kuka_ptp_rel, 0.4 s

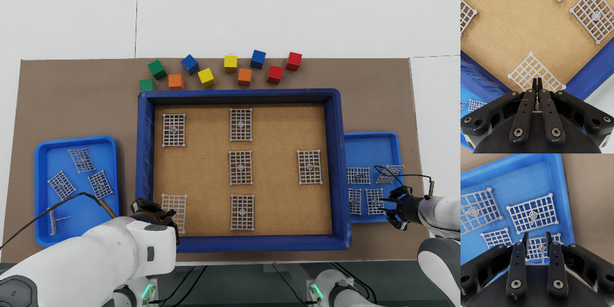R joints 25 -38 -48 -154 -27 123 106, 352 -522 89, 1 5 -100, -97 26 0, 29. L joints -5 -33 -25 -124 -19 104 27, 363 147 325, 11 -15 -98, -74 -67 2, 4. Camera 442 4 868, 12 0 -99, -1 -100 0

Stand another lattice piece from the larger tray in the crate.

R: PTP_REL {A1 0.05, A2 3.69, A3 -1.33, A4 -1.41, A5 0.39, A6 4.67, A7 -0.81}
R: GRIP(30.0)
L: PTP_REL {A1 -0.51, A2 -0.75, A3 -0.26, A4 -4.01, A5 -0.81, A6 3.06, A7 0.96}
L: GRIP(0.1)
